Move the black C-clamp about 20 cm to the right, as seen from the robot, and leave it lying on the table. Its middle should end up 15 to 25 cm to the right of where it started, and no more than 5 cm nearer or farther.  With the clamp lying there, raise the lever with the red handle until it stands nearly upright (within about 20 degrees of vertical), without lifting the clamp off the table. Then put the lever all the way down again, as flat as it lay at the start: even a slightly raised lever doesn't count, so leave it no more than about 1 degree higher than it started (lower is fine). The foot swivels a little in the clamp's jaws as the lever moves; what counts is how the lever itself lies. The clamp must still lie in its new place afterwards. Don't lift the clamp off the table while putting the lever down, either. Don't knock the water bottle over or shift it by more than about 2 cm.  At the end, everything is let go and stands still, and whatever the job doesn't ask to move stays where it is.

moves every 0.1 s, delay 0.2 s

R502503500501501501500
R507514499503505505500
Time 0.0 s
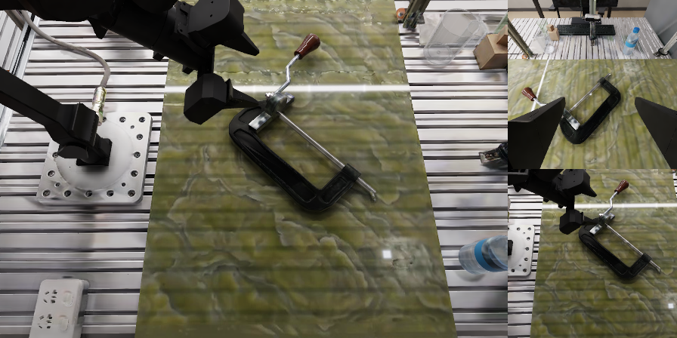C568 R494602330576565497498498400086

R512527497506509509500
R515540496508514512500
R516549495509518515500
R516556495509522516500
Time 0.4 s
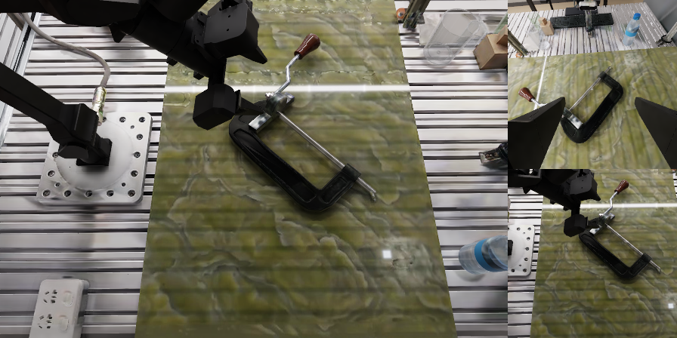C568 R499614330566575493484506401086

R514559495508524516500
R510561495506524516500
R505559495503523514500
R501554496501521512500
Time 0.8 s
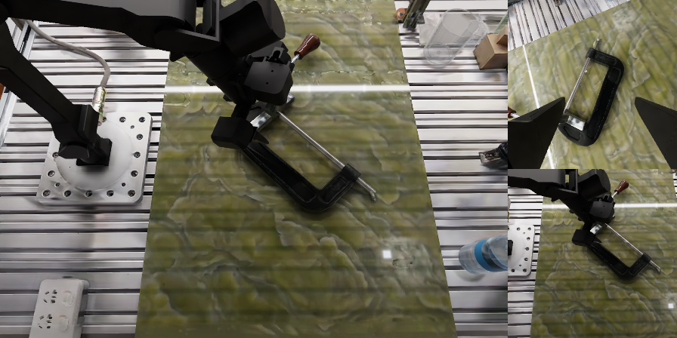C568 R504634328546587484455508411086

R499545496500518510500
R498534497500514507500
R498520498500509504500
R499508499499503502500
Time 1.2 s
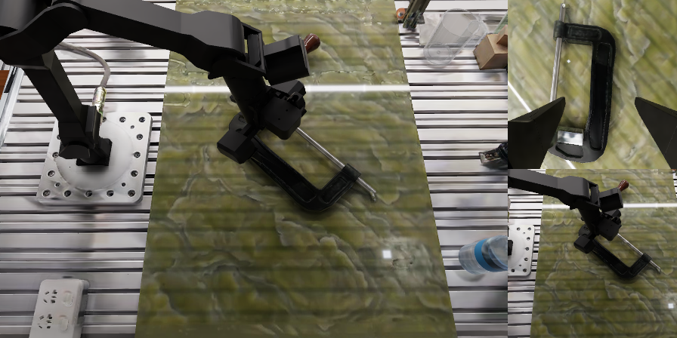C568 R505653327527593475433500426086

hold
hold
hold
hold
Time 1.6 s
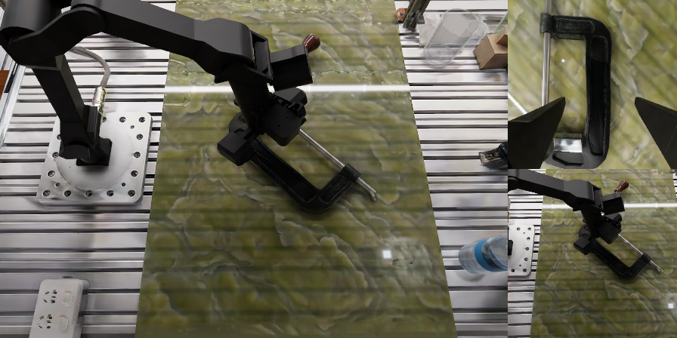C568 R504655327525593474431498427086

R500506500500500500490
R500512500501501500490
R499516500
R499515500
R499509500
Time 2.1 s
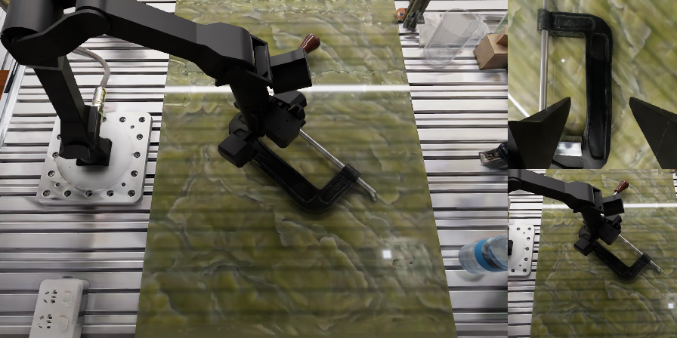C568 R504658327525593474431498428077

R500508500500500500488
R499509500500500500489
R500511500
R500510500
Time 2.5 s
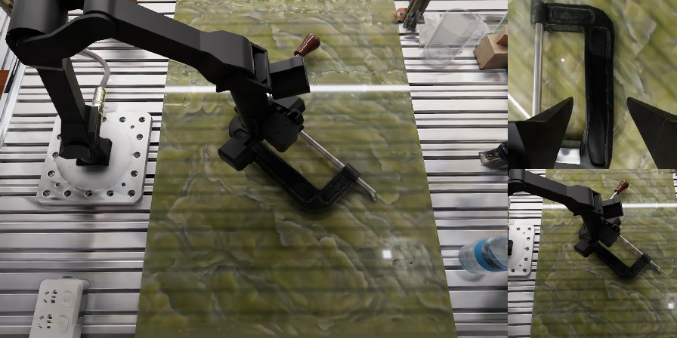C568 R504662327525593474431498428061

R500509500
R499508500
R499506500
R499506500
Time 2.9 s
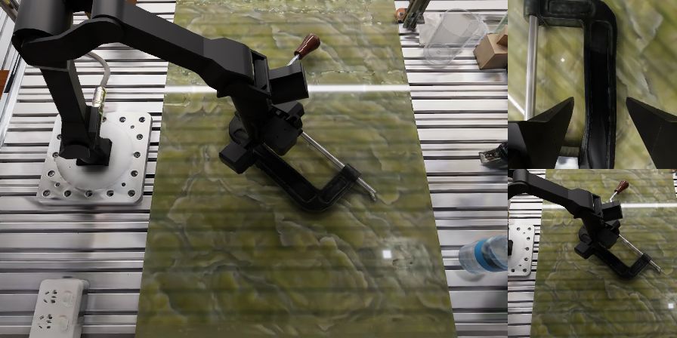C568 R504665327525593474431498428064

R500506499
R500506500
R500505500
R500505500
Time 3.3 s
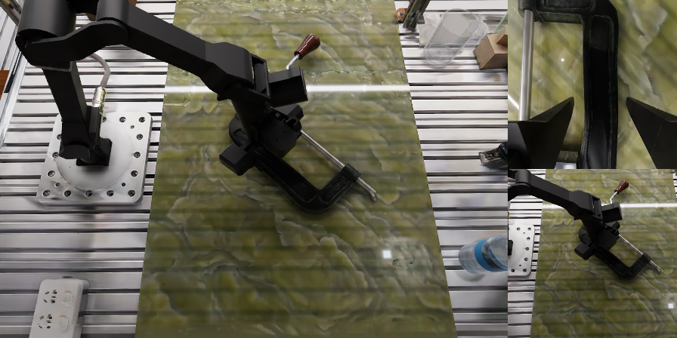C568 R504667327525593474431498428064

R500505500500501500500
R500505500
R499506500
R499505500
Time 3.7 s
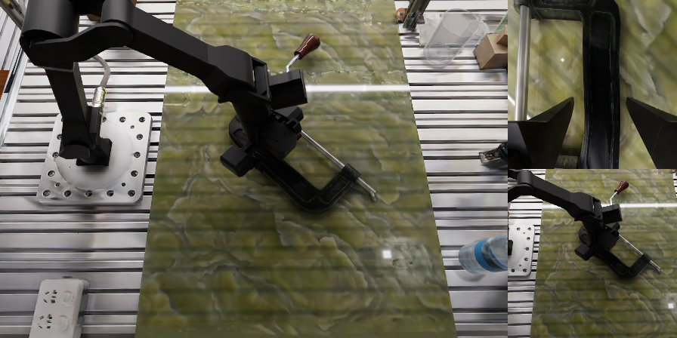C568 R504669327525593474430499428064

R499505500
R500505500
R500506499
R499504499
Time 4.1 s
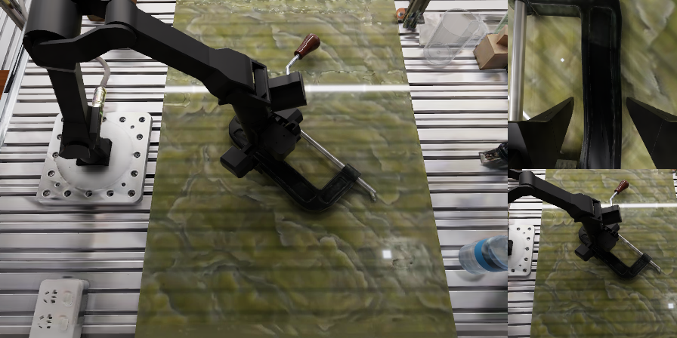C568 R504671327525593474430499428064

R499502500500500501460
R500500500500500500460
R500500500500500500460
R499501500500500500460
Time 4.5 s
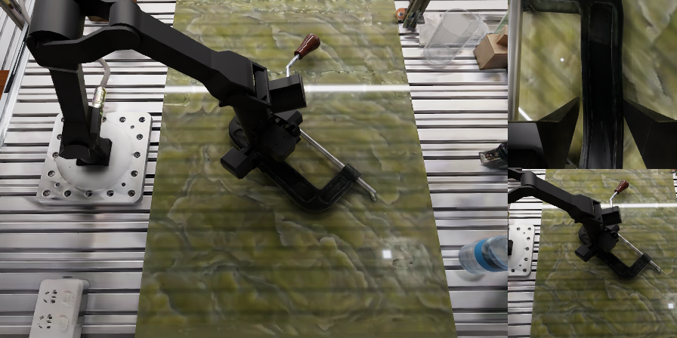C568 R505672328525593474430498428043

R500500499500500500460
R499500499500500500460
hold
hold
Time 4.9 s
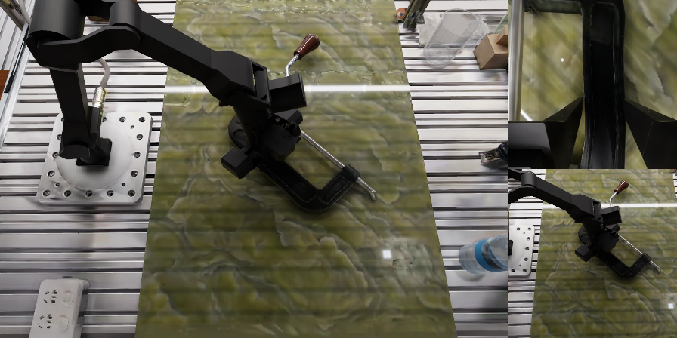C568 R504672327525593474431499428043

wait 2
R500496500
R500491499
R500488495
R501486492
R504488489
R506489487
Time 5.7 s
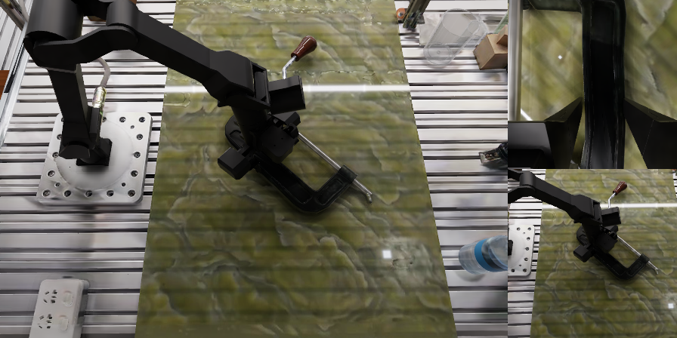C568 R502671326521594474431496428042

R507489488500500497490
R507490488499500497490
R507491487499500496490
R506492486500500496490
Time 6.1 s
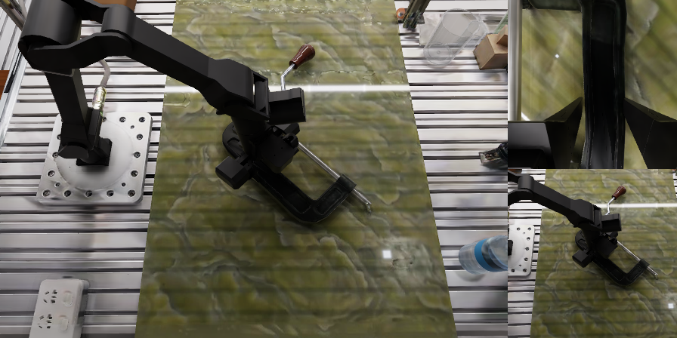C568 R502670320520595474430495428042

R506492485500500497490
R507491486500500497490
R508491486500499496490
R507492489500500496490
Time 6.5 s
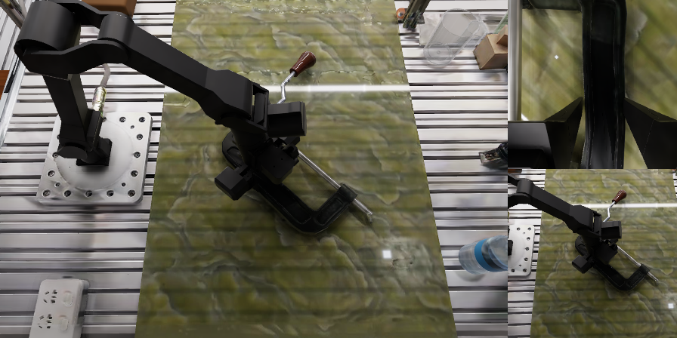C568 R501670314520594474430495429042

R507492489499500497490
R507491487499500497490
R507492485500500497490
R507492484500500497490
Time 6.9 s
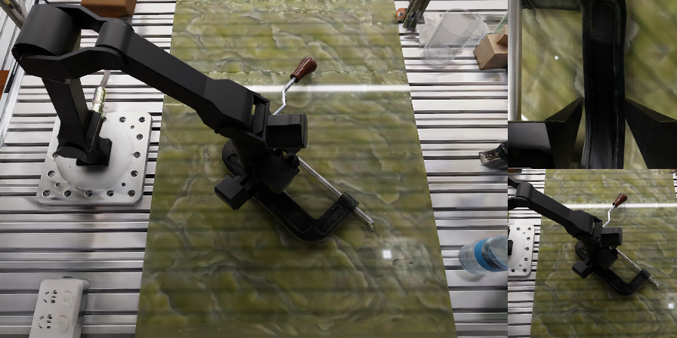C568 R502670310520595474430495428042

R507492485499500497490
R507491485499499496490
R507491489499500496490
R507492489500500497490
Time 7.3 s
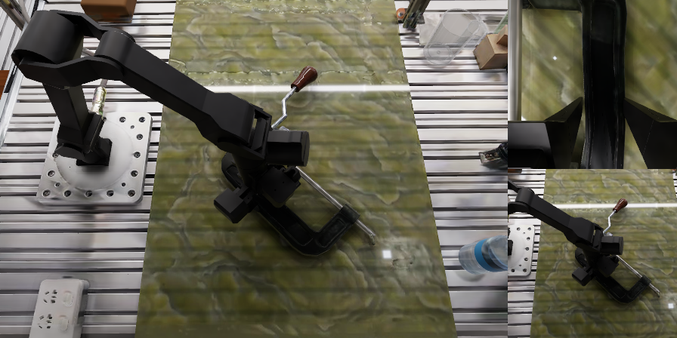C568 R502670304520594474430495428042

R507491487500500497490
R506491484499500497490
R507491484499500496490
R507492484499500496490
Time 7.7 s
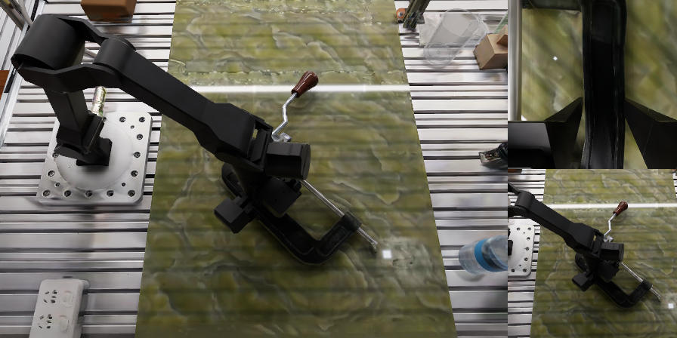C568 R502670299520595475430495428042

R507491484499499497490
R507491489499499497490
R507491488499500497490
R507491486499500497490
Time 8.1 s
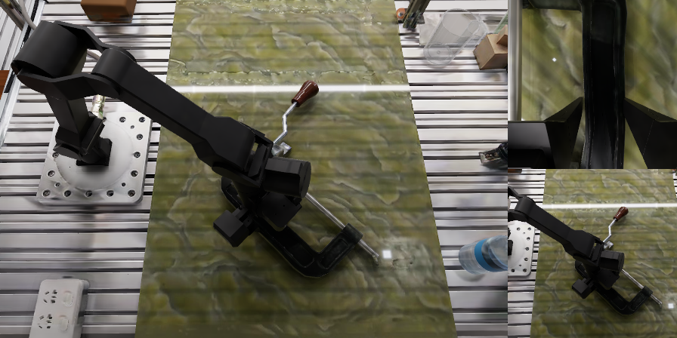C568 R502670293520595474430495428042

R507490484499500496490
R507490483499500496490
R507491485499500497490
R507491487499500497490
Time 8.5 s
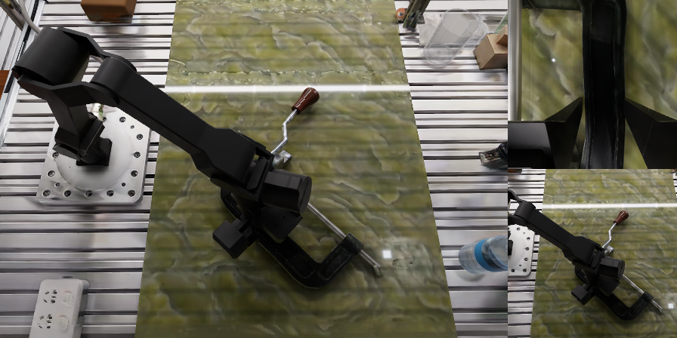C568 R501670288520595474430496429042

R507490488499500497490
R506491491499499497490
R506492491499499496490
R507493491499500496490
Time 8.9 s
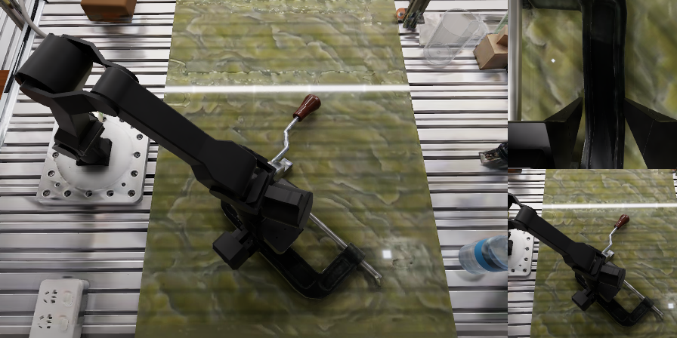C568 R502670284520595475430496429042

R507492491499500497490
R507492492499500497490
R506493492498500497490
R506493493498500497490
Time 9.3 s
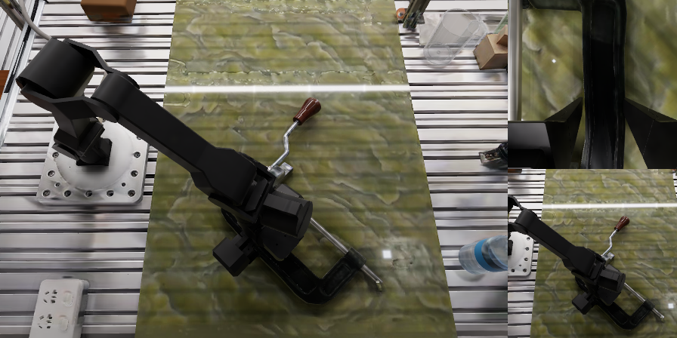C568 R502671282521595475430496428042

R506494494
R506495495
R505495494
R506496494
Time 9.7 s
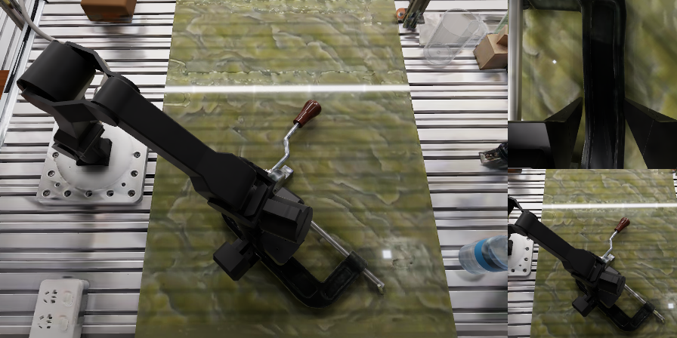C568 R503671281522594475430497428042

R505497495
R504497495
R503497495
R504498496
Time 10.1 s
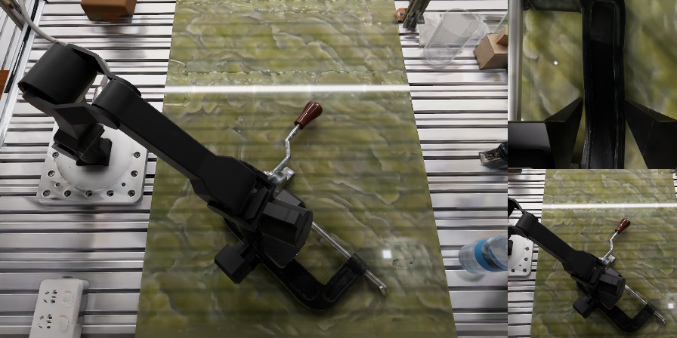C568 R503671279523594476431499428042

R503500496
R503501496
R503501497
R502501498
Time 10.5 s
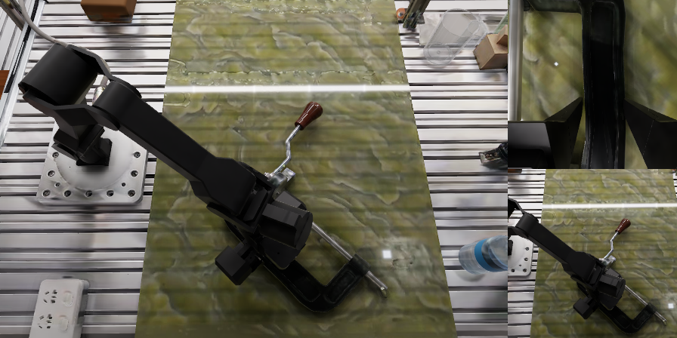C568 R504672279524594475431499428042

R502500499
R502500499
R502500498
hold
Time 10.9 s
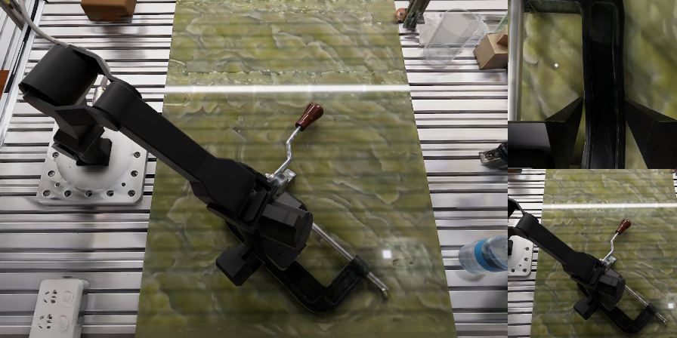C568 R504672278525593474431499428042

R502499499
R501499498
R501500498
R502500499
R502500499
R501500498
R501500498
R502500499
R501499499500500500514
R502500499500500500514
R501500498500500500514
R501500499
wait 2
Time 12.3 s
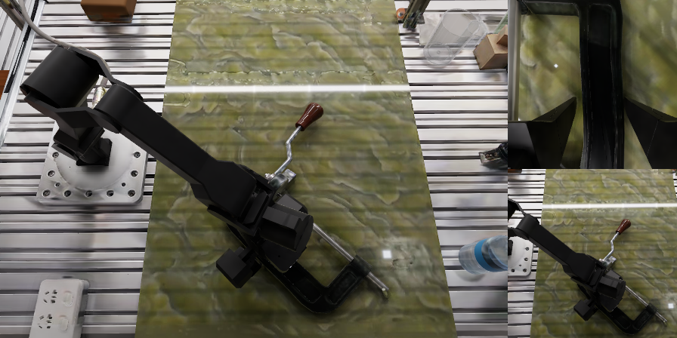C568 R504672277525593474430499429055

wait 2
R500494500
R500489501
R500485500
R499485500
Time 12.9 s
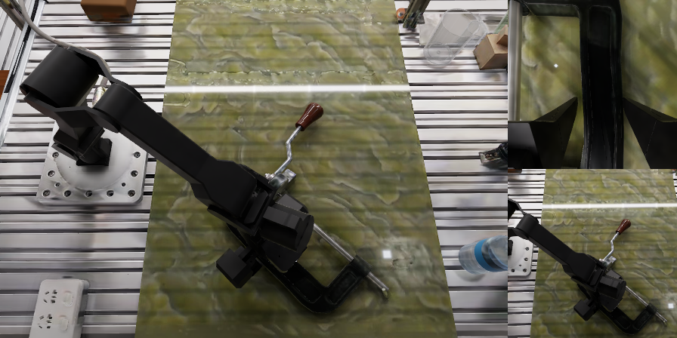C568 R504670278525593474430499429055

R499485500
R499485500
R500487500
R500487500
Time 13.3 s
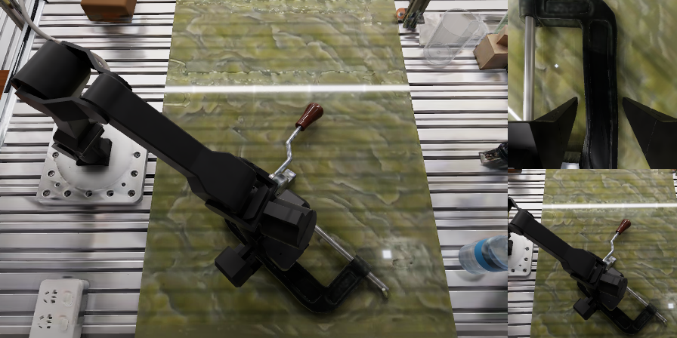C568 R504664278525593474430499428055

R499486500
R499484500
R499484500
R500484501
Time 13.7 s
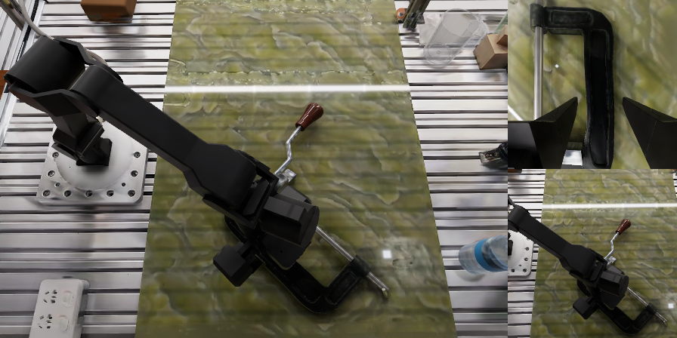C568 R504658278525593474430499428055

R500485500
R500487500
R499493500
R500497500
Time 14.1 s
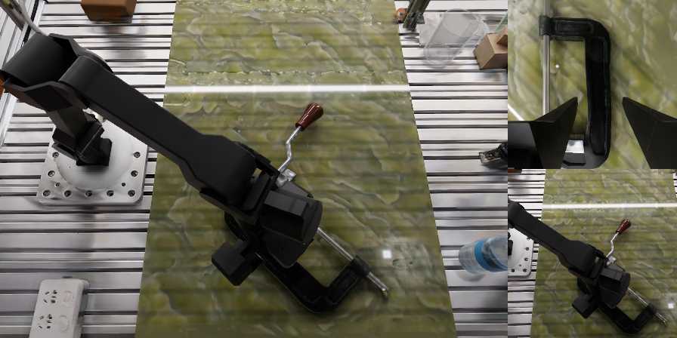C568 R504653278525593474430499428055

hold
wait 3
R503500504499497501500
R513500517497489503500
R525500535495478507500
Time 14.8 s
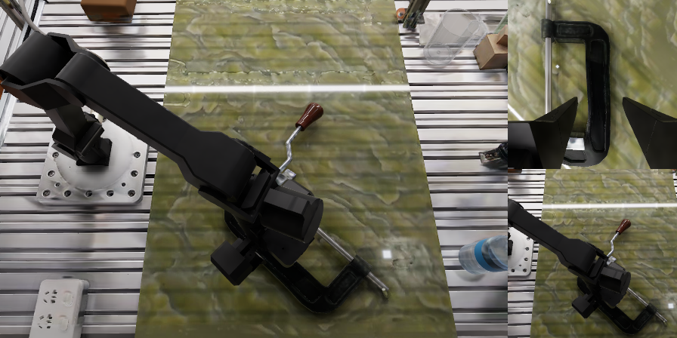C568 R505652278525593474431499428055

R534500553493468511500
R537501568490461513500
R536501582488455514500
R531502591487452514500
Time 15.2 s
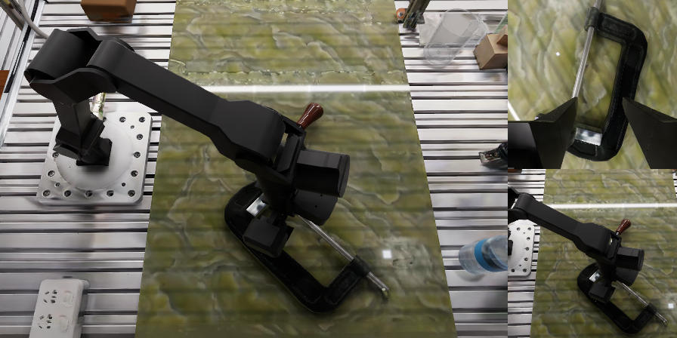C568 R516652297523594476466484407055

R524502596487451514500
R514503595487452513500
R505503588487456511500
R499503575488462509500
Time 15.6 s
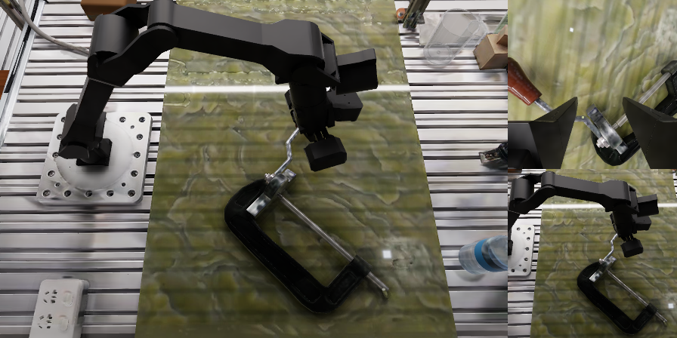C568 R526653334522594475536469412055

R496502557491472506500
R496502534494483504500
R499500513498493502500
hold
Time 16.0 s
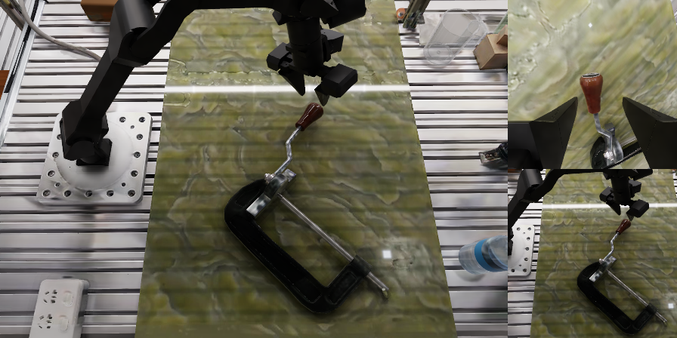C568 R525654358524594474572465440055

hold
hold
hold
hold
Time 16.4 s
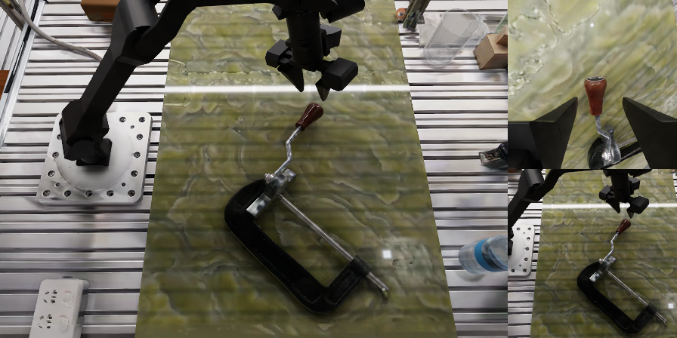C568 R525653357524594474572465440055

R501506500
R503512500
R503514500
R503512500501500499500
R503510499
R503510498
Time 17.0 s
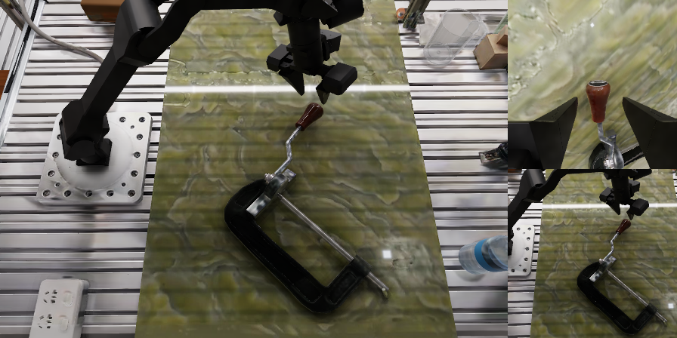C568 R526658358524594474572465440055

R503508498
R502508499
R502508499
R501508499
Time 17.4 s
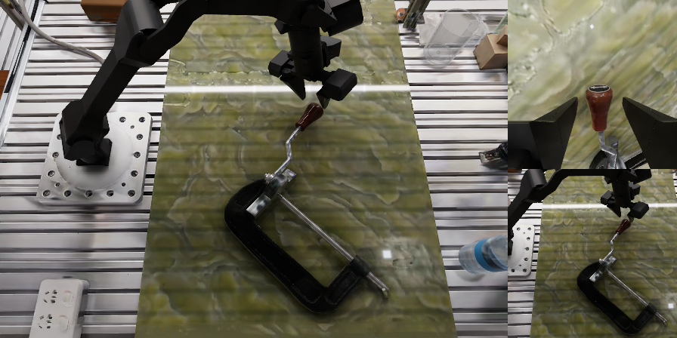C568 R527662357525594475572465440055

R501505499
R501505499
R502504498
R501505498
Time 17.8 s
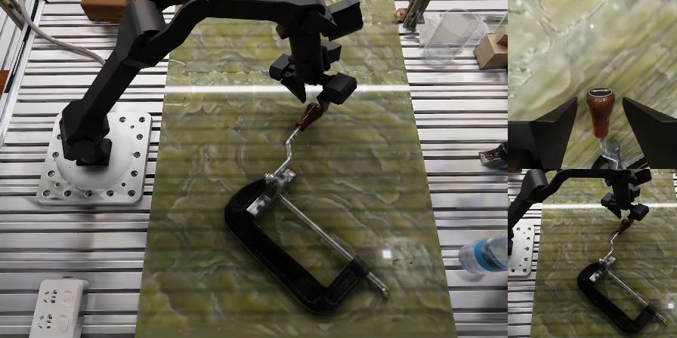C568 R528664357525594475572465440055

R501505498
R501505499
R501504500
R501504499
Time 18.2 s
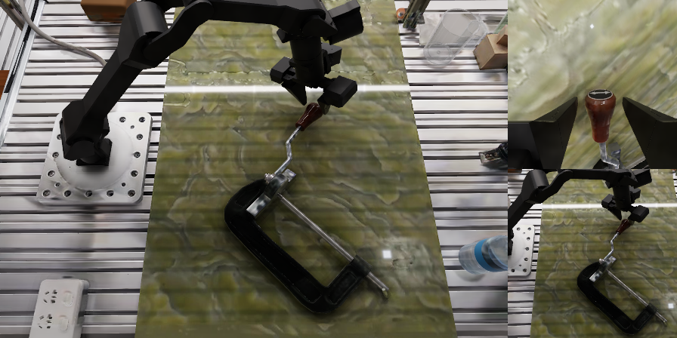C568 R528666356525594475572465440055

R502504499
R501505499
R501505499
R501505498
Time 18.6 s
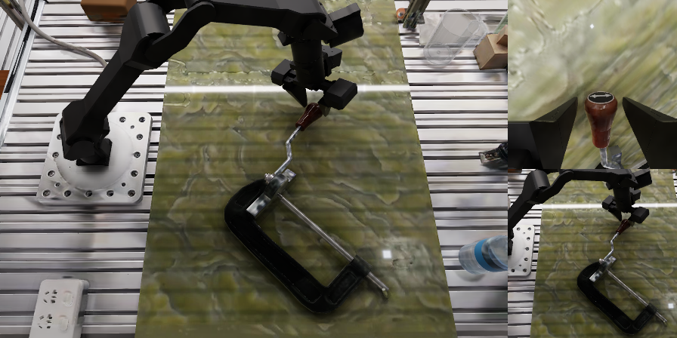C568 R529667356524594475572465440055

R501504499
R501501499501501500495
R500501500501500500495
R500500500500500500495
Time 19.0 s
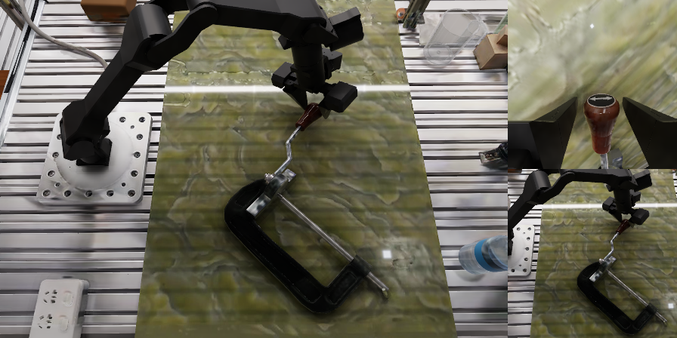C568 R529669355524594475572465440053

R499500500500500500495
R500499500500500499495
R500500500500500500495
R500500500500500500495
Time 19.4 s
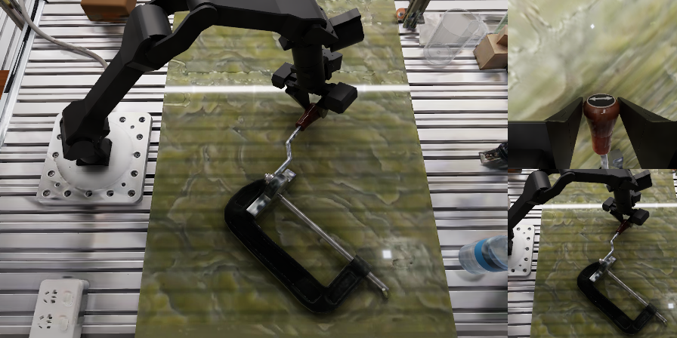C568 R529669355525594475572465439041

R500500500500500500495
R500501500500500500495
R500500500500500500495
R500500500500500500495
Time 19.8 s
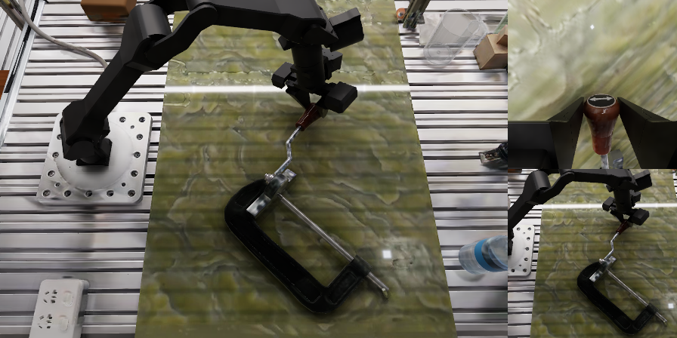C568 R529669355525594475572465439039

R500500500500500500508
R500496500
R499493499501501499500
R499488499502501498500
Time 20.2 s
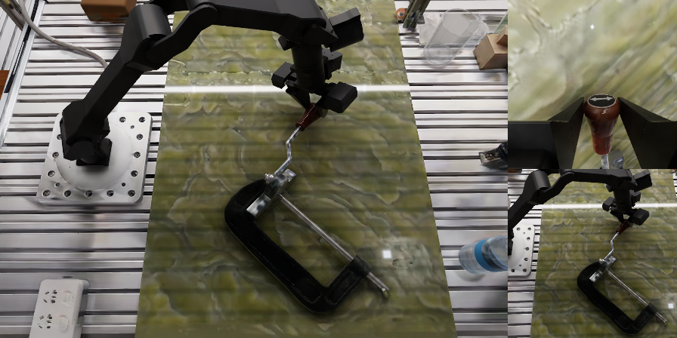C568 R529669355525594475572465439038

R499485499503502497500
R500483499503502497500
R499482499503502497500
R500485499503502497500
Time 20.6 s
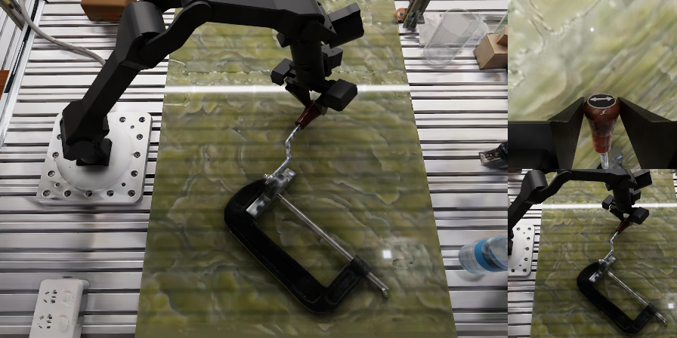C568 R528664355526594478570466437038

R499485498503501498500
R498484498503501498500
R498483497503502497500
R498484497503502497500
